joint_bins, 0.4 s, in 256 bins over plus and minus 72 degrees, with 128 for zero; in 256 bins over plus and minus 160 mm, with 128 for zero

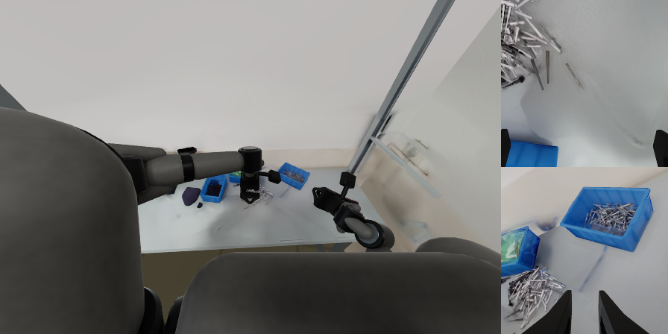R joints 43 17 11 -149 47 43 10, 437 -183 178, 87 19 -46, -7 -87 -49, 16. L joints -48 30 -72 -102 -14 62 -61, 461 63 142, 0 0 -100, -100 -1 0, 89. Torso joints 708. Base. Camera 65 59 686, 70 0 -71, 0 -100 0

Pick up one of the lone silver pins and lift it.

128 128 128 128 128 128 128 49 133 126 131 132 128 130 132 93 128 128 128 128
